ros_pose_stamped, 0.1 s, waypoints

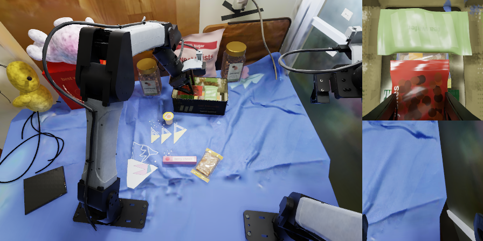R 236 -310 237, 38 -13 -92, -6 -99 11, 97. L 434 34 75, -2 -53 -85, -100 3 0, 43. Camera -76 -2 542, 60 10 -79, 10 -99 -5
right_pose: {position: {x: 0.2364, y: -0.3102, z: 0.2375}, orientation: {x: 0.979, y: -0.017, z: 0.196, w: 0.060}}
right_gripper: {position: 0.0975}
left_pose: {position: {x: 0.4339, y: 0.0343, z: 0.0751}, orientation: {x: 0.670, y: -0.689, z: 0.192, w: 0.199}}
left_gripper: {position: 0.0426}

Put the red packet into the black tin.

right_pose: {position: {x: 0.2364, y: -0.3101, z: 0.2375}, orientation: {x: 0.979, y: -0.019, z: 0.192, w: 0.062}}
right_gripper: {position: 0.0982}
left_pose: {position: {x: 0.4356, y: 0.0397, z: 0.0621}, orientation: {x: 0.668, y: -0.689, z: 0.191, w: 0.206}}
left_gripper: {position: 0.0000}
